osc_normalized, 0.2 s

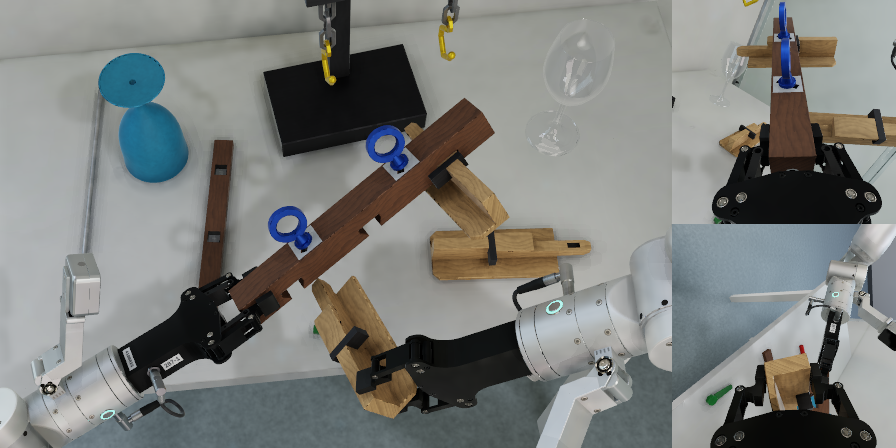R 325 -4 264, -3 79 -61, 20 60 77, 39. L 439 111 215, 45 -88 15, -82 -34 46, 34. Camera 93 53 1040, 45 -2 -89, -5 -100 0

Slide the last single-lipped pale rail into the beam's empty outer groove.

[0.025, 0.029, 0.016, 0.014, 0.006, 0.005, 1.00, -0.003, -0.013, -0.001, -0.015, -0.010, 0.005, 1.00]
